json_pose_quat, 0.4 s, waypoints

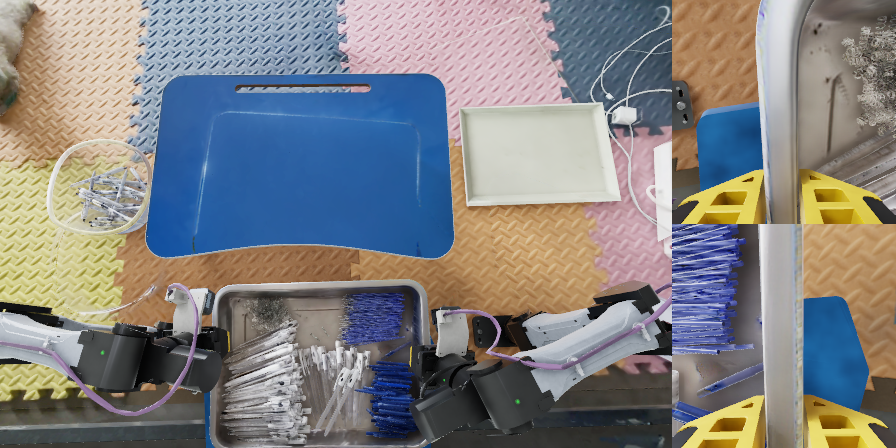R -31 -148 2, 32 30 -90, 1 -95 -31, 14. L 2 229 -3, 17 -30 -94, -2 -95 30, 12. Camera -1 -11 833, 25 2 -97, -3 -100 -3
{"right": {"position": [-0.031, -0.148, 0.002], "rotation": [0.155, -0.975, 0.020, -0.159], "gripper": 0.014}, "left": {"position": [0.002, 0.229, -0.003], "rotation": [0.151, 0.985, 0.005, 0.083], "gripper": 0.012}}

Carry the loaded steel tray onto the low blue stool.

{"right": {"position": [-0.035, -0.152, -0.052], "rotation": [0.149, -0.979, 0.042, -0.132], "gripper": 0.000}, "left": {"position": [0.012, 0.218, -0.053], "rotation": [0.177, 0.978, 0.017, 0.106], "gripper": 0.000}}
